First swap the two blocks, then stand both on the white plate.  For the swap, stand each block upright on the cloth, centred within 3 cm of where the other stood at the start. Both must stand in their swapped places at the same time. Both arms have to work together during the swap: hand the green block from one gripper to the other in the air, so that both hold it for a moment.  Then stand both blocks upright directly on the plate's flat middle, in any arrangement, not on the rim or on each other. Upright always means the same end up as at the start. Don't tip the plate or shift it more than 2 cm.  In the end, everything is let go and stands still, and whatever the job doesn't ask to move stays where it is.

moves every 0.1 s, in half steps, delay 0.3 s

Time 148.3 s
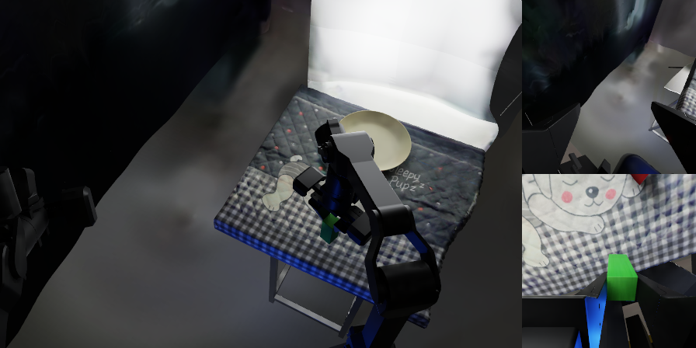C555 R534717368501600499569498427024 L408670356483561578598500521087

L628552587510534499500
L645556577512536498500
L661562563514538497500
L672566544514538497500
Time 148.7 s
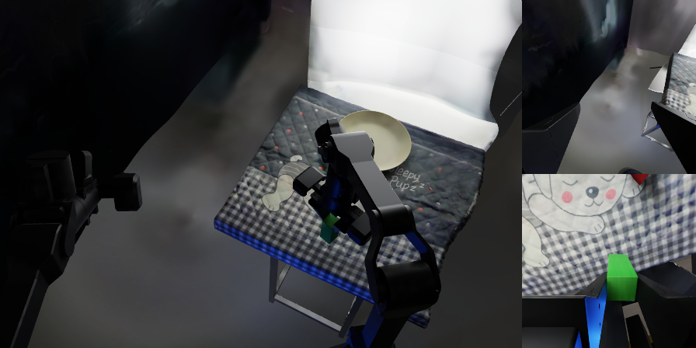C555 R534717368501600499569498427024 L424677371497556583600500503087

L679568527514538497500
L682574505511540496500
L679572485511538494500
L673570468511536494500
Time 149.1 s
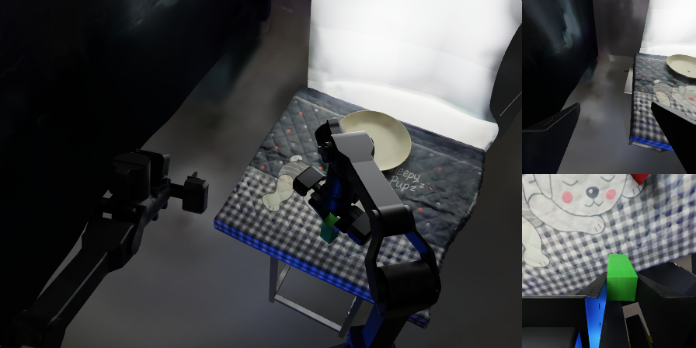C555 R534717368501600499569498427024 L455689383520548585597499477087

L659568453511534494500
L645562441511532494500
L625558433508530493500
L608550433508526493500
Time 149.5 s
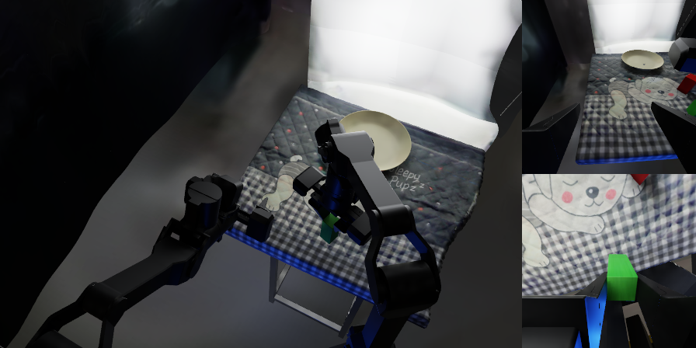C555 R534717368501600499569498427024 L495706379547539579586499449087

L588544436506522494500
L568536445505518496500
L548528456503514497500
L525516474502508499500
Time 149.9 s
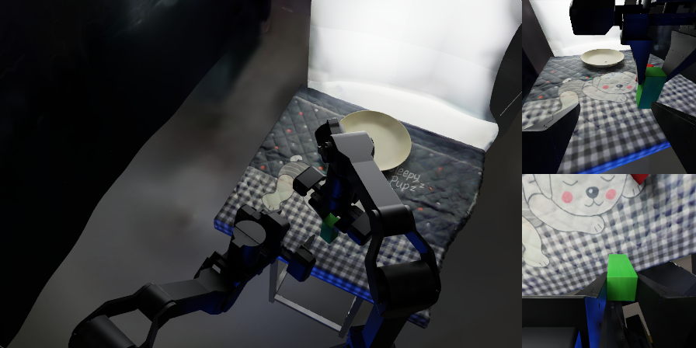C555 R534717368501600499569498427024 L519717366564532570574499433087

L509506490
hold
hold
hold
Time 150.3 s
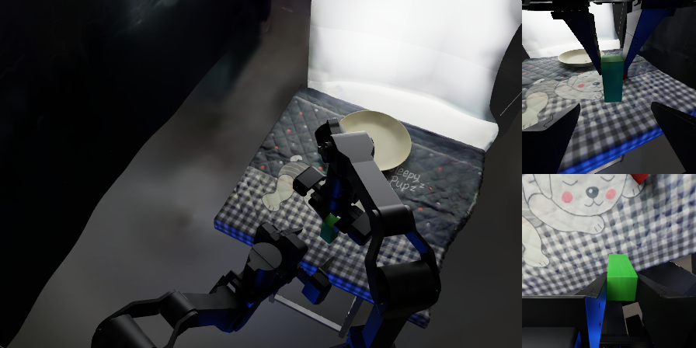C555 R534717368501600499569498427024 L527721358570529565568499427087

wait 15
L507502508500500500470
L512504515500500500470
L513506519500500500484
L509508514500500500506
L510502511
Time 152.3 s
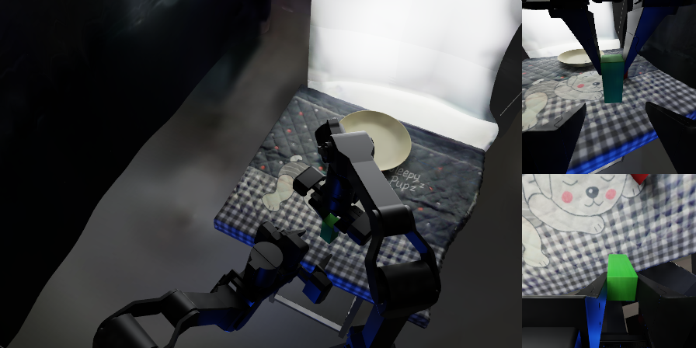C555 R534717368501600499569498427024 L528721360570530565568499427062

L510502511
L513500512
L510502511
L510500509
